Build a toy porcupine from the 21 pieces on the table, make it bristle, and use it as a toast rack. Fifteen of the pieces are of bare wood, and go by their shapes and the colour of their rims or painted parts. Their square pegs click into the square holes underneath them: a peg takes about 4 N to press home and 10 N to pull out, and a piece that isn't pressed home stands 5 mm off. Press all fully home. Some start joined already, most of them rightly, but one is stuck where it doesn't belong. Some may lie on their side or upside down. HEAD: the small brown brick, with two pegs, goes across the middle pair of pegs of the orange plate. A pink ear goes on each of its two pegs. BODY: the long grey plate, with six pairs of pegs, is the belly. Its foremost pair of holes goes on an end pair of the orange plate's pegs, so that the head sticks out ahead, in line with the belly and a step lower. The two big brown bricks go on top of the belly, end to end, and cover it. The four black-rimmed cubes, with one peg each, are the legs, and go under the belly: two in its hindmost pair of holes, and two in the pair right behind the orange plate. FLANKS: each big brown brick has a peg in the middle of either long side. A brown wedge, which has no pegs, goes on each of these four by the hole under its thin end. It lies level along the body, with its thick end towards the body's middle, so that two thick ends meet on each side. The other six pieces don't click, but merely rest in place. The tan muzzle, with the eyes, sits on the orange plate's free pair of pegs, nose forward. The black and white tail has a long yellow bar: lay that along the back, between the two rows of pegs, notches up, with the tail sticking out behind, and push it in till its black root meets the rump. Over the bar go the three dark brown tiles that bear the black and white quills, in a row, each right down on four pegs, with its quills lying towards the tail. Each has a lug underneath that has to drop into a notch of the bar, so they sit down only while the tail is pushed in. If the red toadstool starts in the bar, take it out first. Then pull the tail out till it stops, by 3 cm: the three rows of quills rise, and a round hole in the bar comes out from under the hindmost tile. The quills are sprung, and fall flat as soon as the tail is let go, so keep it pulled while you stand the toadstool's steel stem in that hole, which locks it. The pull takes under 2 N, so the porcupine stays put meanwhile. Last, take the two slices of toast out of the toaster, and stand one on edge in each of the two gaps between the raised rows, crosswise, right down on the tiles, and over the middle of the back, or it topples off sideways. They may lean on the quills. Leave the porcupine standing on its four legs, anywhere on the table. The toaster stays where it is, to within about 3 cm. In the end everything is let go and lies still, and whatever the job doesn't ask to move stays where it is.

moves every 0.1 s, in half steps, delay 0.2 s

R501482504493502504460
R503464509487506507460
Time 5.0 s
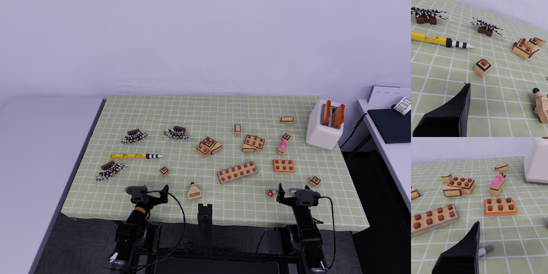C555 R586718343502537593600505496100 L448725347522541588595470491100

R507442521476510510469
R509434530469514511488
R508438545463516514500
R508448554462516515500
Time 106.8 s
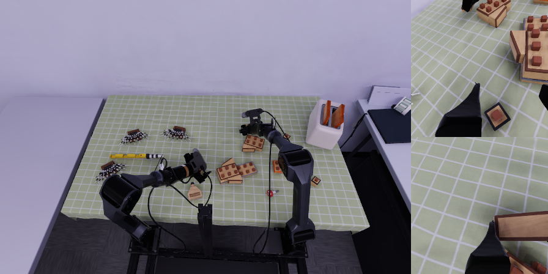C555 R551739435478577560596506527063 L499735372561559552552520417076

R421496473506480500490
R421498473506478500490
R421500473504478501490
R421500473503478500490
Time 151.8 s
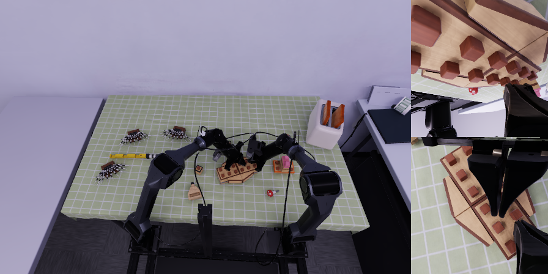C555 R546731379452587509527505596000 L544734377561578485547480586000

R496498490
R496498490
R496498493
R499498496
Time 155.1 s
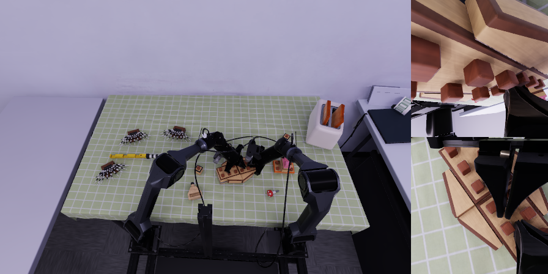C555 R545737378452587508528507596000 L544739377561578485548479585000

R501466504 L496470501
R504482501 L496484501
R506492500 L493496498
R507496502 L493500498
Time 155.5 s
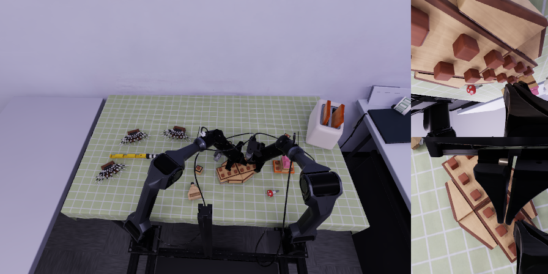C555 R545732379450586510528506596000 L545734377563577487547476585000

R506496503 L493500498
R506496503 L493500498
R504496501 L494500500
L496500501
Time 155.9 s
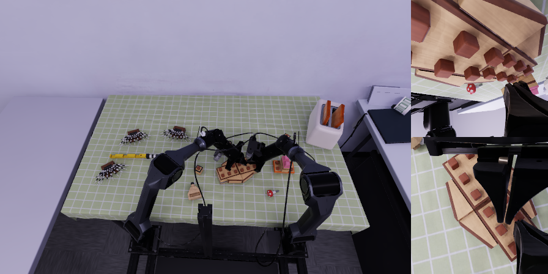C555 R545731379450586510528506596000 L545734377563577486547477585000

hold
hold
hold
hold
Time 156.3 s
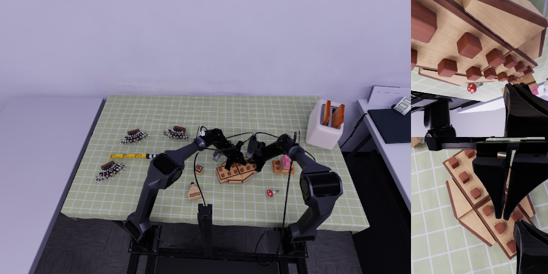C555 R545731379451586509527506596000 L544734377562577486546478586000

R497490500 L496490499
R496480499499502501500 L493480498
R483458494491506506500 L470470493501498507500
R470440490486512508500 L451466487503496511500
R454440484479518515500 L435478479501494516500
R442450478473524518500 L425496475501494518500
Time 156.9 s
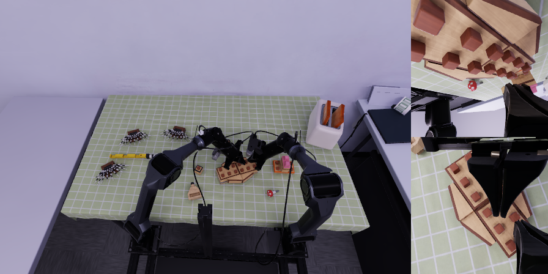C555 R545727379450586509530508595000 L542730377561578487546478586000

R435476476469526519500 L423516472501494518500
R430492479469530522500 L423526472501494518500
R432512482470528521500 L435538479503494517500
R441528485473524518500 L449542488504494513500
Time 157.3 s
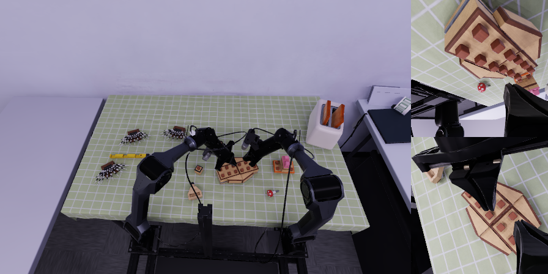C555 R537720377444583504541524588000 L530728373554583489546482587000

R454540487476522515500 L460542494506496509500
R468542492483518511500 L476530498504498504500
R477538497489512508500 L490516501
R482534498493508504500 L497508503
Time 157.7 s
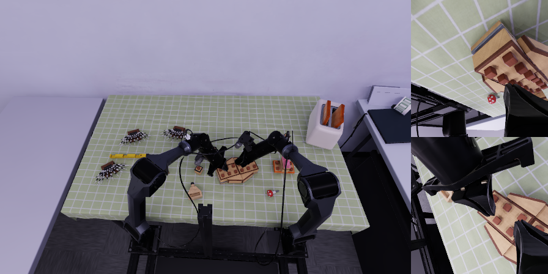C555 R529722374436577500548540578000 L521733370548587490545485588000

R484530498496506504500 L499506501
R487530498497504503500 L499506501
R489528497497504503500 L499506501
R489528497497504503500 L499504501
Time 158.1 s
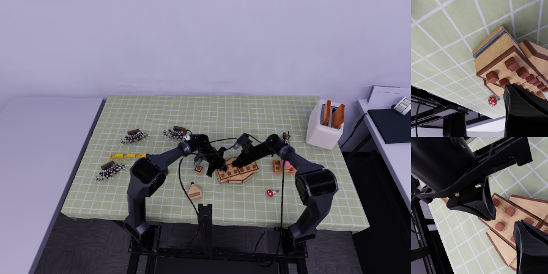C555 R527726375434575500551544574000 L521734370548587491545485588000

R490526496497504503500
R492522497
R494516497
R496514499
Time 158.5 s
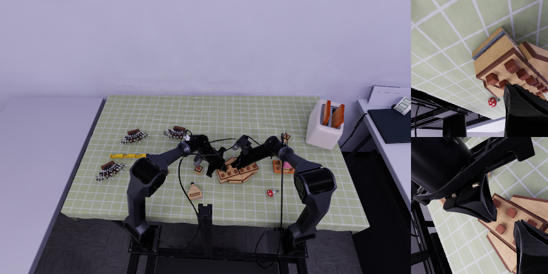C555 R526729375433575500551546573000 L521735370548587492545484588000

R497512497
R497512497
R497512497
R496510499
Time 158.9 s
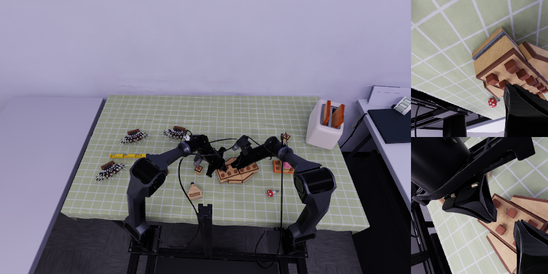C555 R526729375433574500551546572000 L521735370548587492545484588000

R496506499
hold
hold
hold
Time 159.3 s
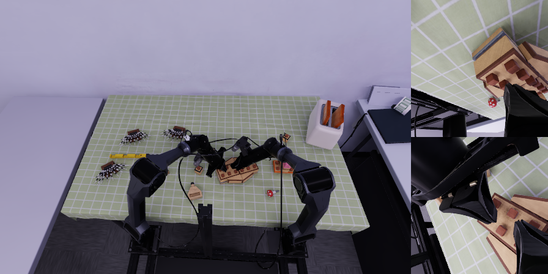C555 R526731374433574500552546572000 L521735370548587492545484588000

hold
R501508499497500500500 L501510499
R503516500 L504518496
R503520500 L504522499
R501520501 L504524499
R504526496499500499500 L500534494496500504500
R509532492497500497500 L495546489491500508500
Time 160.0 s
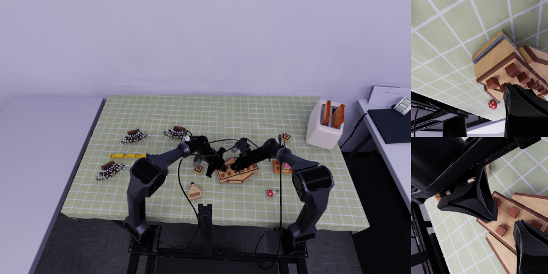C555 R525734374433574499551547572000 L520736371548588493545482587000

R511534489494498494500 L490550484490502510500
R511534489494498494500 L486554483489502511500
R514542483492498491500 L479560481488502514500
R517550478490496490500 L476568478487502515500
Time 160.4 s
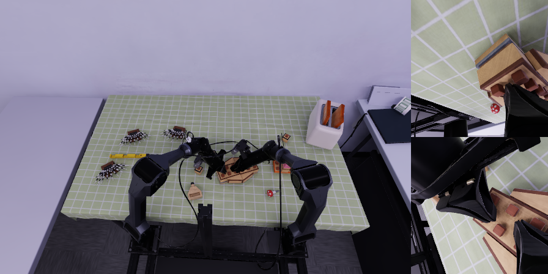C555 R526736374433575499552547572000 L520739370547588491546484587000

R520558472487496487500 L472578474486502517500
R523566469486496486500 L466588471483504520500
R526572466485496484500 L462596470481504521500
R530580465483496483500 L458604465480504525500
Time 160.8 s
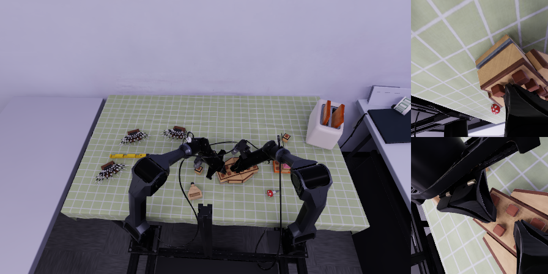C555 R526736374433574499551547572000 L520740370547588491546484587000

R530578465483496483500 L461600466480504522500
R529568466486496483500 L461594466480504522500
R529568466486496483500 L459592467481504524500
R529568466486496483500 L461590466483504522500
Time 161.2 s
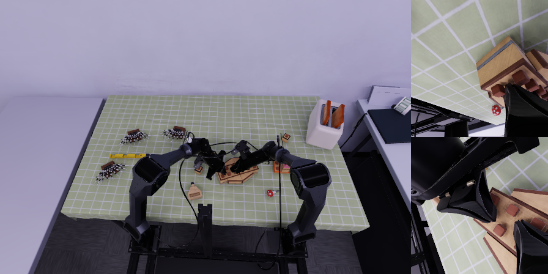C555 R526737373433574498552548571000 L520741370546588491546485587000

R522548476490496487500 L473564476486502517500
R514526486494498491500 L482540484490500510500
R509512492496500496500 L489526491491500506500
R504498499499500499500 L497508497496498501500
R503484500501500501500 L501492499496498499500
R500470506504502501500 L507476504499498496500
R500460506 L506464503
R500452503 L504454504
R501462501 L503464503
R500472500 L500478500
R501482499 L500490500
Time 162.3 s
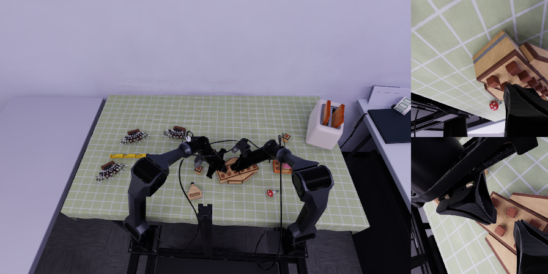C555 R526733374433574501553547570000 L521737370548587492546483587000

R500486500 L500494500
R500486500 L501494501
R500486500 L501494501
R500488500 L501496501
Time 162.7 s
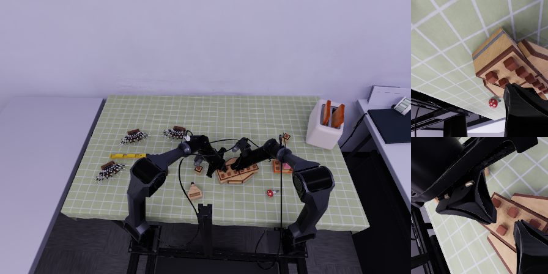C555 R526732374433574500553547570000 L521735370548587492546483587000

R500494500
hold
hold
hold
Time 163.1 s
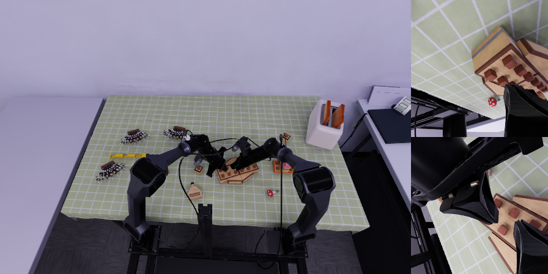C555 R526731374433574500552547571000 L521735370548587491545484588000

R503494506 L493492501503502503500
R505488511503498500500 L487482501506506503500
R521484533507498499540 L462470501515514507500
R536482551511498497540 L442460501525522512500
R547486563513500496540 L425460500531530517500
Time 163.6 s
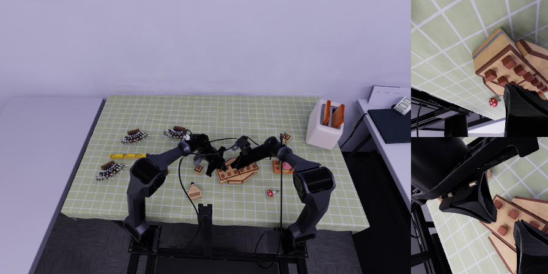C555 R526729375433574500551546572006 L520733370546588492547483587000

R551496564511498495522 L415468496532532522500
R556502563510498493508 L411476495532532522500
R559504560510500493500 L411478495532532522500
R561506557509500492500 L411480497532534519500
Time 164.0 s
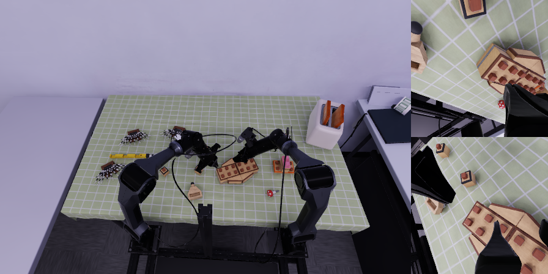C555 R533725385434575506552540576052 L509725371539592501560474575000

R563508556509500492500 L412480499532534519500
R566510553509500492500 L412482499534534520500
R567510552507502493500 L414482497534534520500
R569512550507502493500 L412482499534534520500
